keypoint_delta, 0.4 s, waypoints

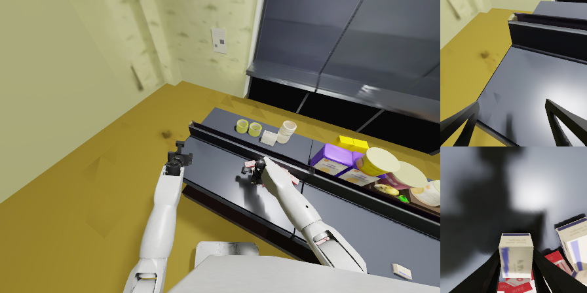R 233 875 347, -1 100 -3, 33 3 94, 38. L -226 718 452, -6 61 79, 99 14 -3, 89. Base. Camera 896, 0 82 58, 100 0 0

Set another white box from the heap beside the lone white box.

R497497500501500505498500496 L500500500496499500505500500 B500500500
